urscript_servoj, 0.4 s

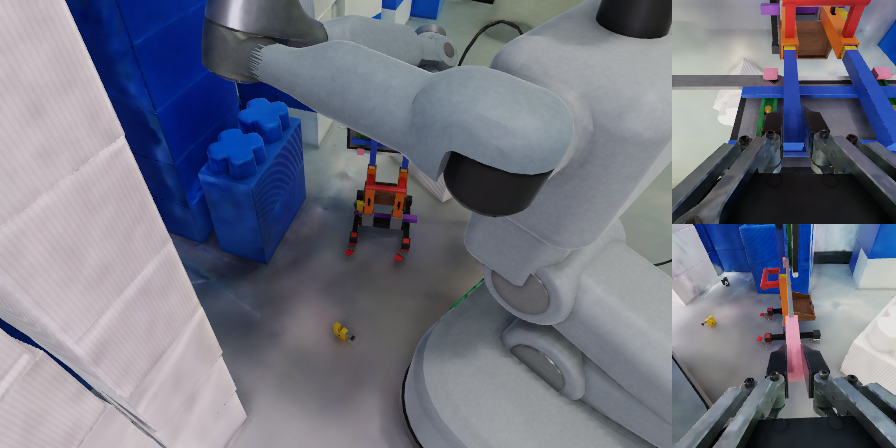R joints 31 -49 -114 114 37 23 -39, 172 -318 315, 66 57 -49, 64 -77 -4, 14. L joints -33 -74 82 -114 48 -22 50, 373 -134 368, 30 -36 -88, 76 65 0, 16. Camera -143 566 1000, 50 -44 -75, -66 -75 0
servoj([0.5350, -0.8569, -1.9964, 1.9912, 0.6405, 0.4079, -0.6830]) # right
rq_move(220) # right
servoj([-0.5792, -1.2897, 1.4395, -1.9927, 0.8364, -0.3909, 0.8774]) # left
rq_move(215) # left

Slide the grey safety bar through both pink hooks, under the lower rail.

servoj([0.5539, -0.8434, -2.0088, 2.0125, 0.6323, 0.3796, -0.6576]) # right
rq_move(255) # right
rq_move(255) # left
